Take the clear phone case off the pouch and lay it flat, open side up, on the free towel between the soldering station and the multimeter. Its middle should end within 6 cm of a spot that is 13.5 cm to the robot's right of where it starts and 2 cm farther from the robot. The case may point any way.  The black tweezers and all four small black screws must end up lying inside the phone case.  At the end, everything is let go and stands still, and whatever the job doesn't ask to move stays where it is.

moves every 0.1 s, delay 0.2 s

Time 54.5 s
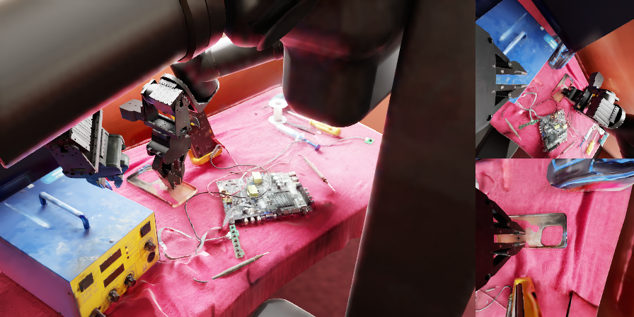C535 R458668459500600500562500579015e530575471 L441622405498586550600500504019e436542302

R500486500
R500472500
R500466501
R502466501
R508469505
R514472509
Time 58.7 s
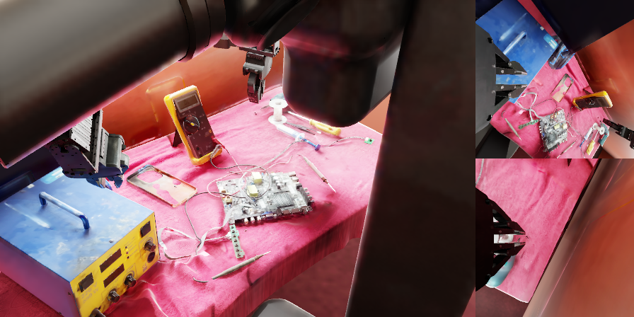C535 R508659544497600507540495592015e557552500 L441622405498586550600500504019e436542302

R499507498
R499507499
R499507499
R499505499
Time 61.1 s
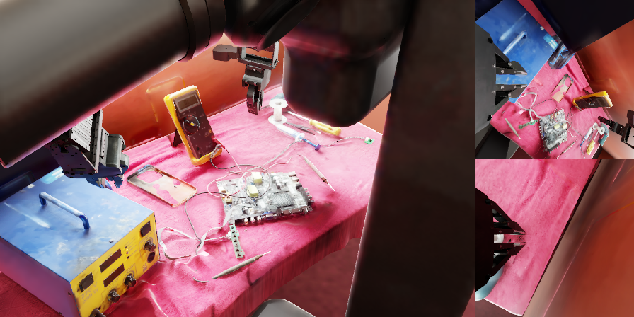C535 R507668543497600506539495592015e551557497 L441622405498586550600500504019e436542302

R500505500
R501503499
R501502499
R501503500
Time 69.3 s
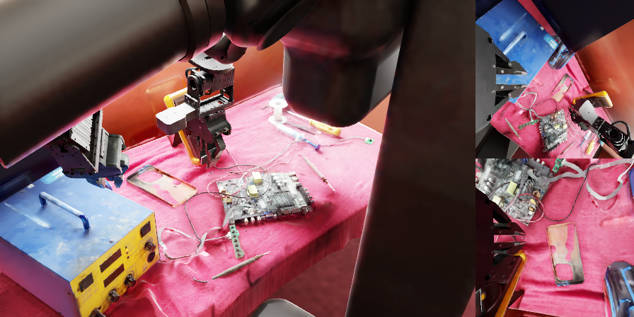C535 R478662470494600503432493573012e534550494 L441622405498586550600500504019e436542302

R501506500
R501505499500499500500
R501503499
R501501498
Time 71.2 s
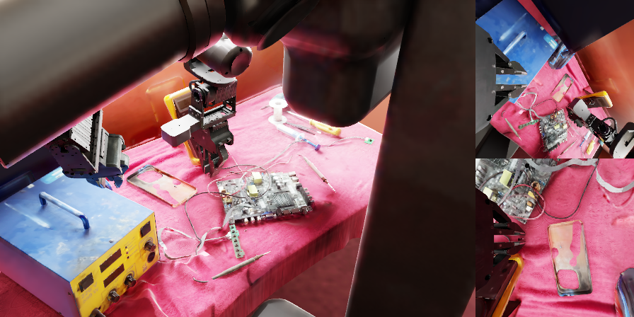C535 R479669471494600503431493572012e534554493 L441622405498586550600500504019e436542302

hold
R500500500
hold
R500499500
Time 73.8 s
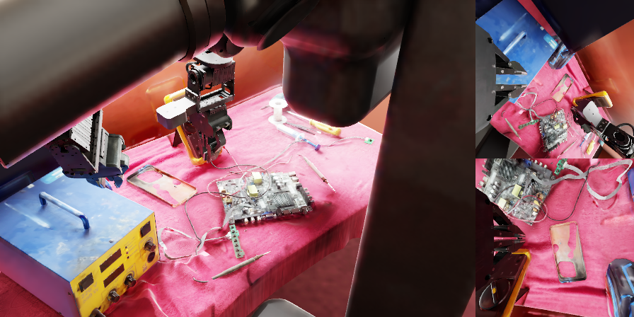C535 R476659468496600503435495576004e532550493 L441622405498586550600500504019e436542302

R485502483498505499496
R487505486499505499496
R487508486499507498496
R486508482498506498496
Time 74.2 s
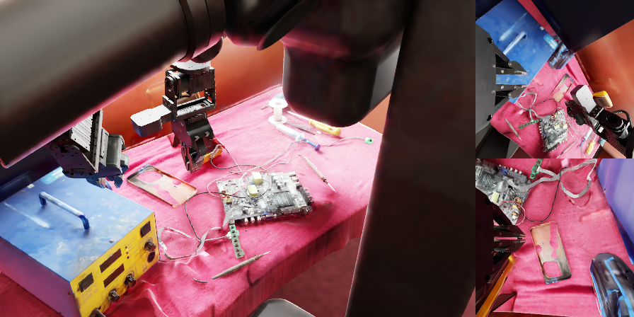C535 R470659462498600502442497581004e525554487 L441622405498586550600500504019e436542302

R492505490499504499496
R495507494
R496509496
R497509495
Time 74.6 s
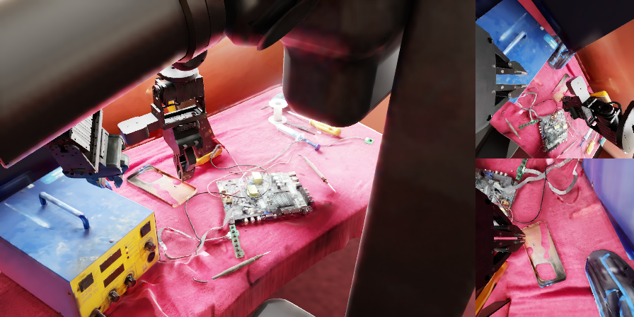C535 R466662457500600501448499585004e521557481 L441622405498586550600500504019e436542302

R498508495
R498507495
R498506496
R497506496
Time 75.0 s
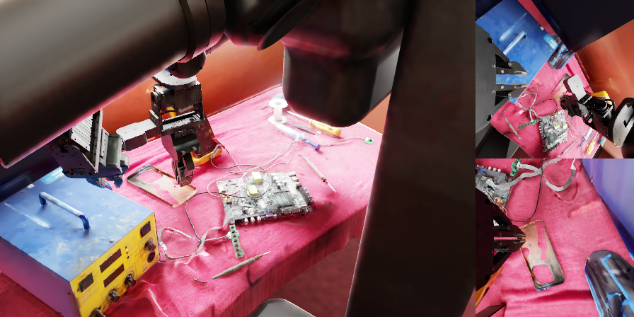C535 R465665456500600501448499585004e520559479 L441622405498586550600500504019e436542302

R498506496
R498505496
R499503497
R499501497
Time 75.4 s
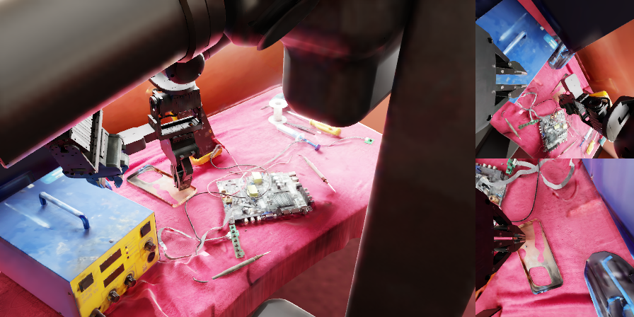C535 R464667456500600501448499585004e519560477 L441622405498586550600500504019e436542302

R499500498
R499500498
R499500498
R499500498
R499500498
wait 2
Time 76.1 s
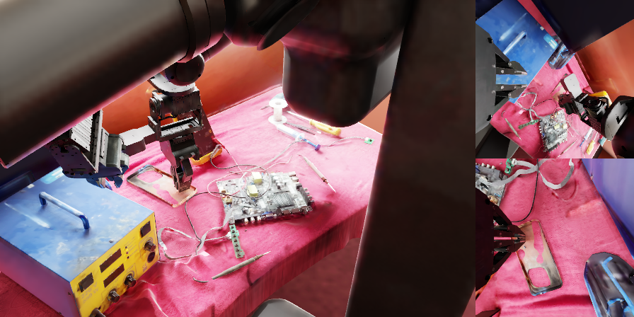C535 R464668455500600501448499585004e519560477 L441622405498586550600500504019e436542302

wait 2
R500500500500500500514
R500500500500500500514
R500500500500500500511
hold
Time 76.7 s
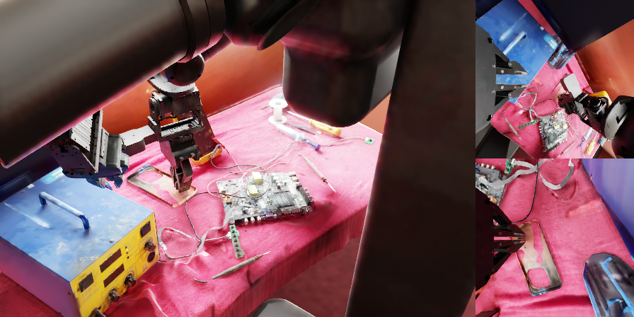C535 R464668455500600501448500585014e519560477 L441622405498586550600500504019e436542302

hold
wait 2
R501486501
R501472501
R503466508
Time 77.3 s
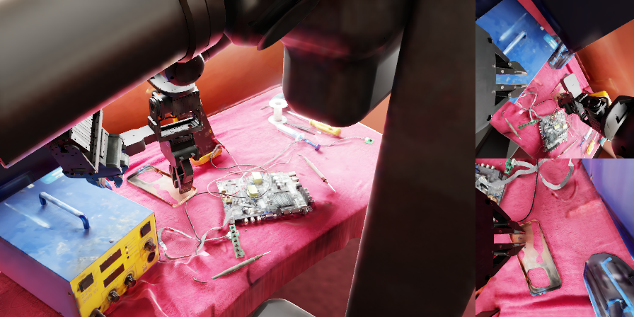C535 R464667455500600500447500585017e519559478 L441622405498586550600500504019e436542302

R508467513
R516476519500508500507
R520482522500514500507
R525491523500515500505
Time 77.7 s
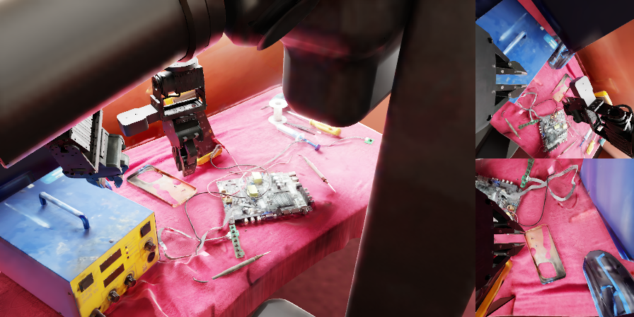C535 R467655457500600500449500586018e523556484 L441622405498586550600500504019e436542302

R526497523500513500500
R527500524499512499500e528495518
R527500524499512500500e528492518
R526499528501512500500
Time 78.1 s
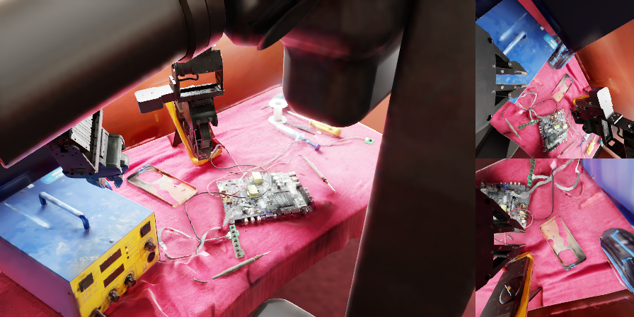C535 R478652467500600499469501595023e536556492 L441622405498586550600500504019e436542302

R528500526501512499500
R527500524500512500500
R527500524500512500500
R527500525500513500500
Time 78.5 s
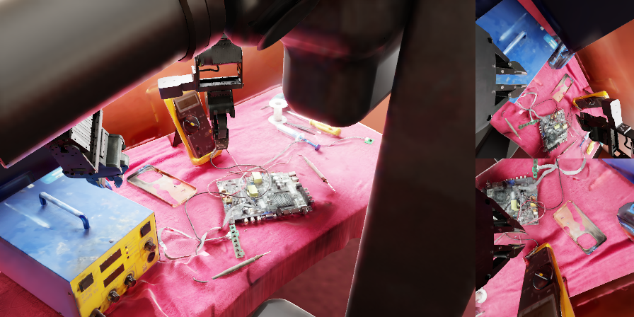C535 R488652477500600500485500599023e548554497 L441622405498586550600500504019e436542302

R527500524500512500500
R528500524500512500500
R527500524500512500500
R527500525500512499500
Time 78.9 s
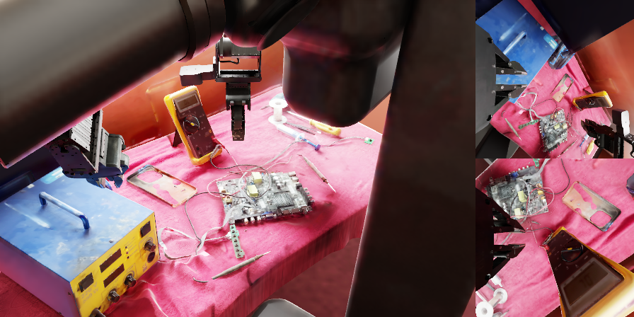C535 R497652486500600500501500600023e558553500 L441622405498586550600500504019e436542302

R527500524500512499500
R527500525501513500500
R528500525501513500500
R528500524500512499500
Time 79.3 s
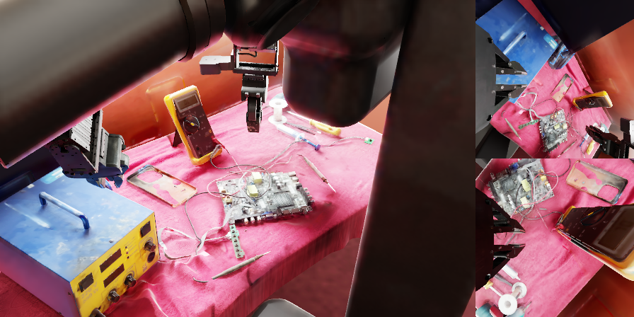C535 R507652496500600500518500598023e569550502 L441622405498586550600500504019e436542302

R527499524500512499500
R527499525500512500500
R528500525500512500500
R529500525500513499500
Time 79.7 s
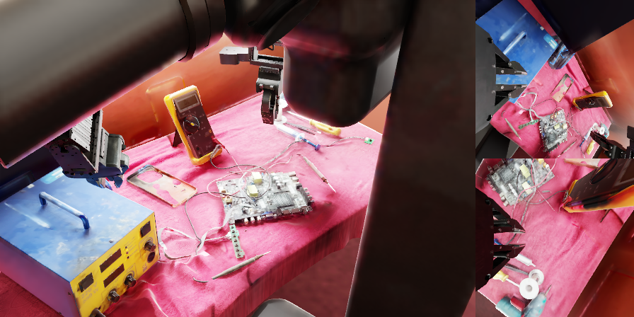C535 R519652506500600500537500593023e579546502 L441622405498586550600500504019e436542302

R528500524500513500500
R527502525501513500500e518497496
R528504524501514499500e515499496
R517503513500508499500
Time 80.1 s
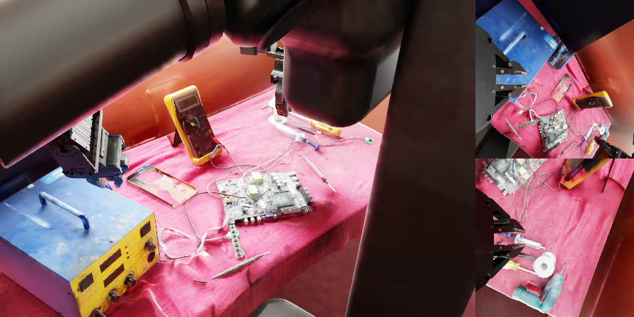C535 R529652517500600500553500585023e585543502 L441622405498586550600500504019e436542302

R514509511500505499500
R512513511500506500500
R514514510500506500500
R508508504
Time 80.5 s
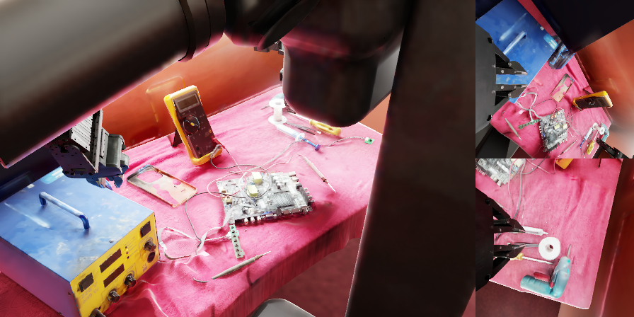C535 R535655522500600500562500578023e588543501 L441622405498586550600500504019e436542302

R504508502
R501511501
R503511500
R502509500
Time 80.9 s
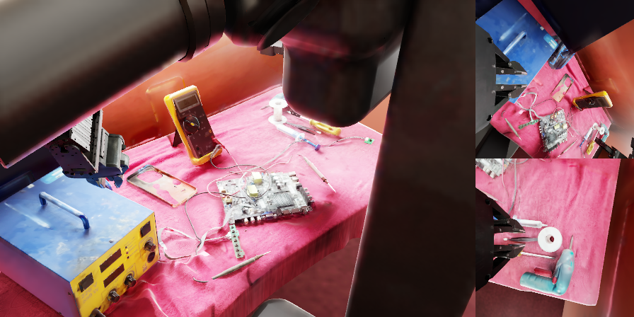C535 R537659524500600500564500577023e588544500 L441622405498586550600500504019e436542302

R502507501
R501506500
R502506501
R502506500
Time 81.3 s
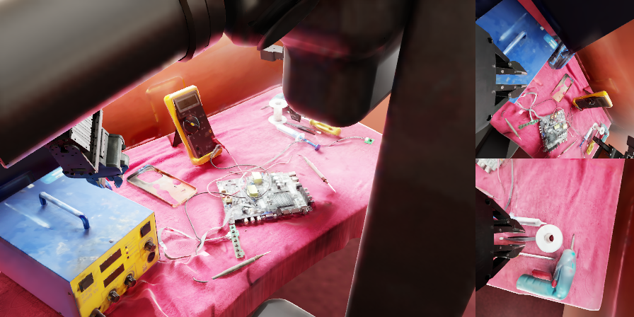C535 R537662524500600500564500577023e586546500 L441622405498586550600500504019e436542302

R502505500
R501503500
hold
hold
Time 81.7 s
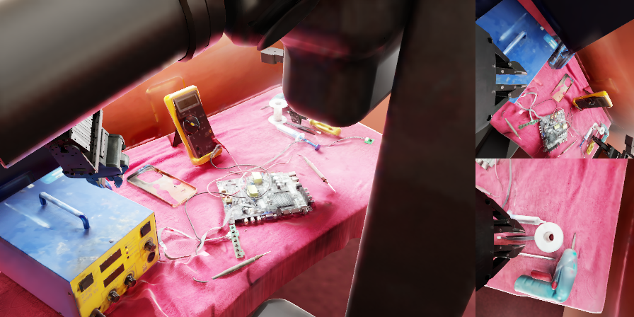C535 R538664524500600500564500577023e586547500 L441622405498586550600500504019e436542302

hold
R500503500
R500505500
R500505499
R500505499
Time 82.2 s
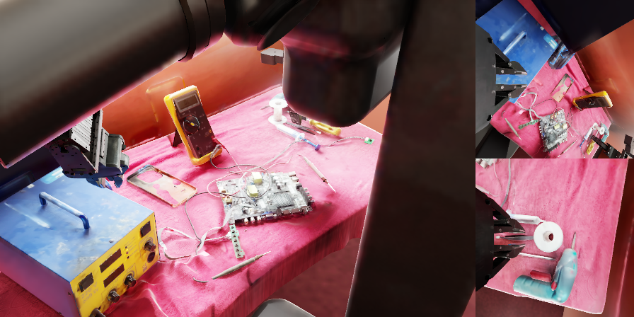C535 R538665525500600500564500577023e585548500 L441622405498586550600500504019e436542302

R500506499
R500505499
R501505499
R501506500
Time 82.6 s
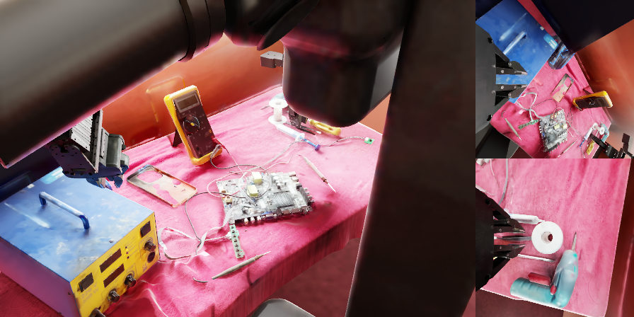C535 R538667524500600500564500577023e584549500 L441622405498586550600500504019e436542302

R501506500
R500504500
R500502500
R500502500
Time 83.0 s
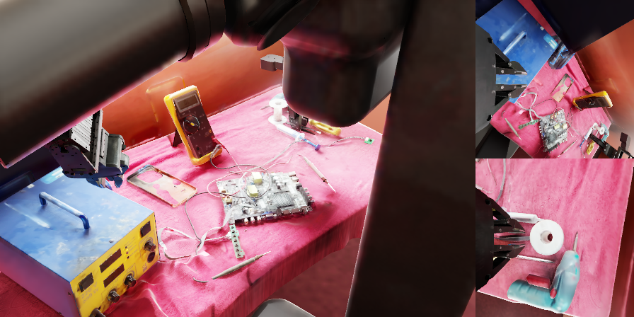C535 R538669524500600500564500577023e583550499 L441622405498586550600500504019e436542302

R501502500
R500502499
R500502499
R500502500
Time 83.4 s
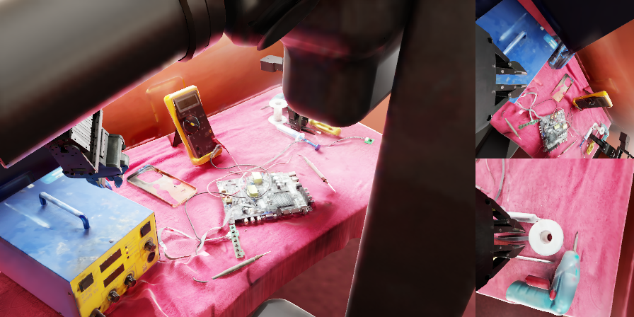C535 R538670524500600500564500577023e583551499 L441622405498586550600500504019e436542302

R500500500
hold
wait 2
R500500500500500500476
R500500500500500500476
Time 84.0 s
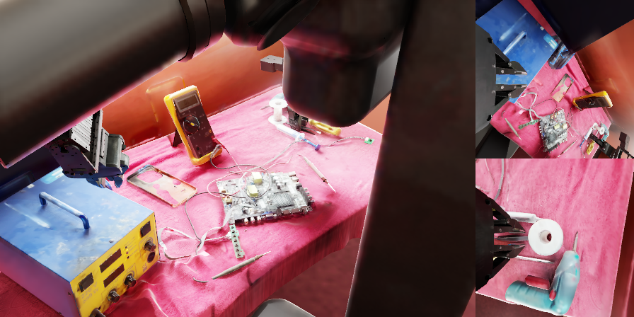C535 R538670524500600500564500577023e583551499 L441622405498586550600500504019e436542302

R500500499500500500486
R500500499500500500486
R500500499500500500486
R503499498
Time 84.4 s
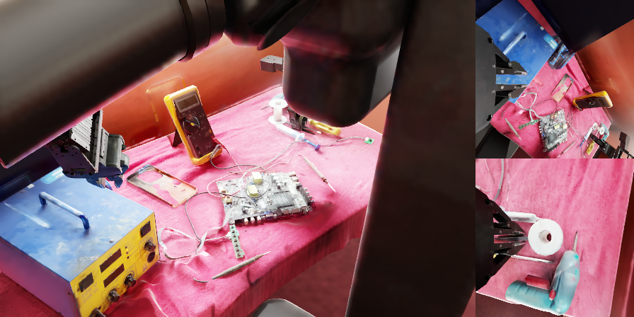C535 R538670525500600500564500577014e583551499 L441622405498586550600500504019e436542302

R505498496
R508498495
R508498496
R507498496
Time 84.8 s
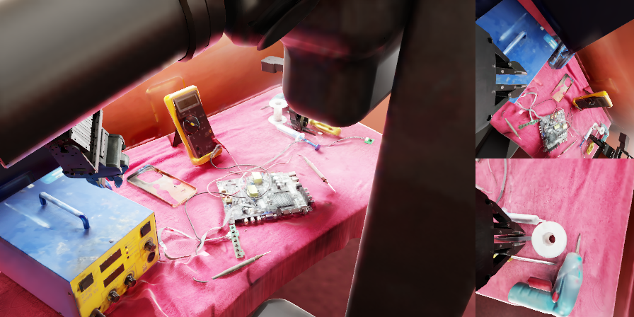C535 R539670523500600500564500577014e584550499 L441622405498586550600500504019e436542302

R504498499
R504494499
R505490499
R504492501
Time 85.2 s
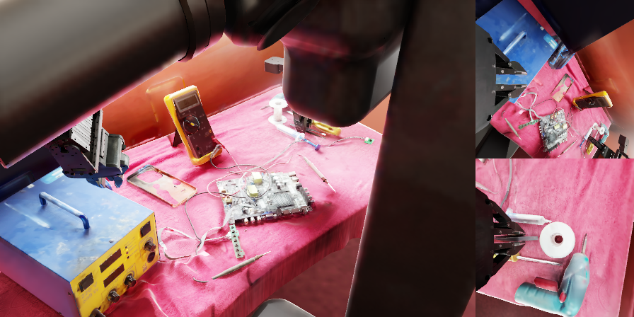C535 R541669521500600500564500577014e587549499 L441622405498586550600500504019e436542302

R501497502
hold
R500499502
R500499502
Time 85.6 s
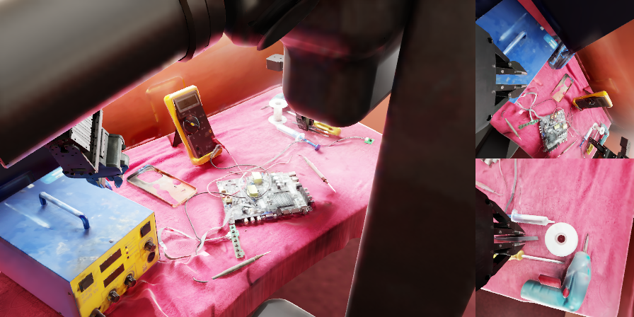C535 R542667521500600500564500577014e589546499 L441622405498586550600500504019e436542302

R500499502
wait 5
R500485500
R500470500
R496463501
R493464498
R486469492
R481474488
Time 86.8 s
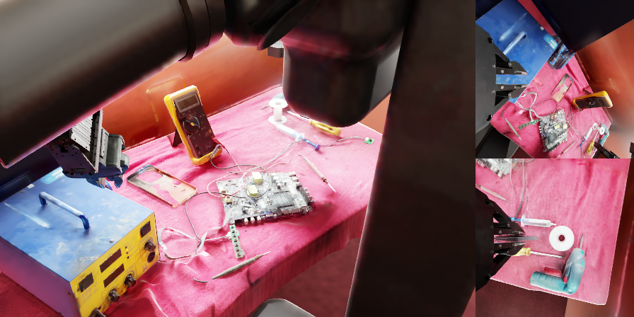C535 R541654520500600500564500577014e592541500 L441622405498586550600500504019e436542302

R474483482
R471490480500498501490
R468497477
R468499477
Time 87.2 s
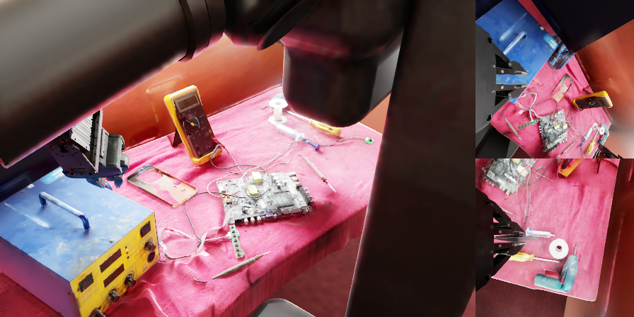C535 R534647515501600501564499577014e593539500 L441622405498586550600500504019e436542302

R469500477
R468500478
R468500477e485520497
R468500477499499502490e485521496
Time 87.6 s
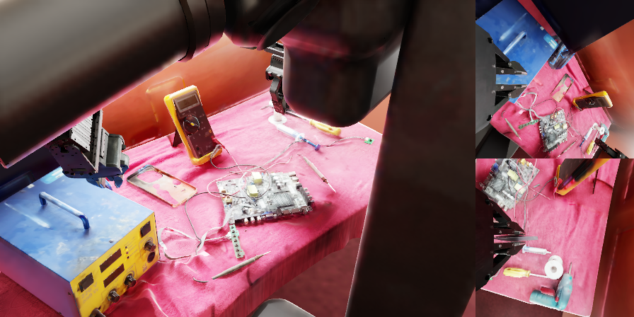C535 R522646506500600501564499577014e588544501 L441622405498586550600500504019e436542302

R470501474
R471501476
R470500475
R469500476500498501490
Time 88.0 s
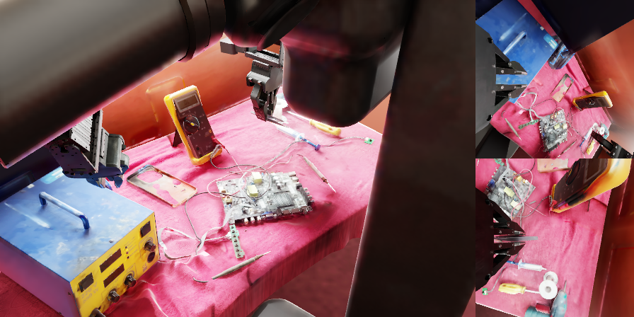C535 R509646496499600500563500577014e580551499 L441622405498586550600500504019e436542302

R470500476
R470500475
R471500475
R471500475
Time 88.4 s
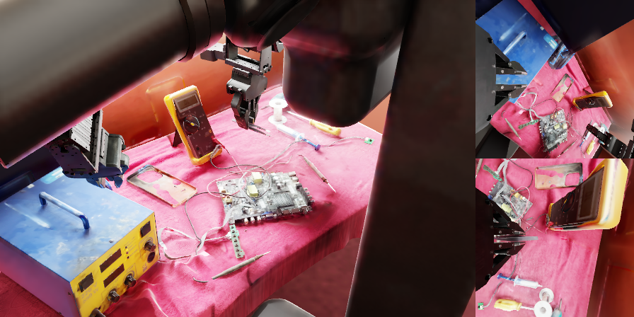C535 R499646487499600501562500578014e573557498 L441622405498586550600500504019e436542302

R471500475
R471500474e477516489
R471500476e476515489
R469500477499499501490
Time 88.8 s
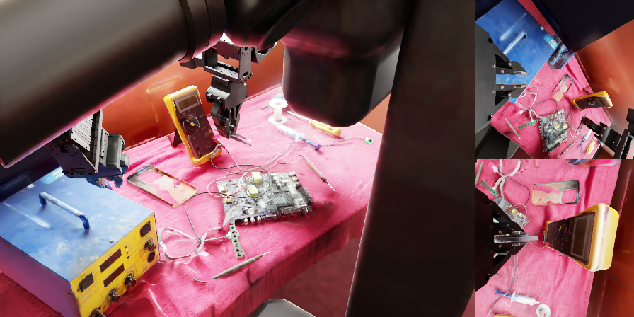C535 R487646477499600501562500578014e563563494 L441622405498586550600500504019e436542302

R468500480
R467499481
R466499484500499501490
R465499485
